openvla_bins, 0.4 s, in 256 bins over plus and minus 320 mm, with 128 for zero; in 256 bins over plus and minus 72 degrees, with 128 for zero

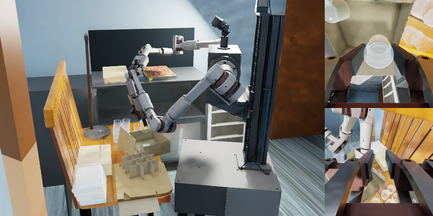R -181 -182 1907, -28 69 -67, -95 -11 28, 23. L -115 89 1913, 25 83 50, -54 -31 78, 47. Camera 897, 0 -94 -34

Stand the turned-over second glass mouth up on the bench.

128 128 128 128 128 128 80 131 101 138 173 128 80 2
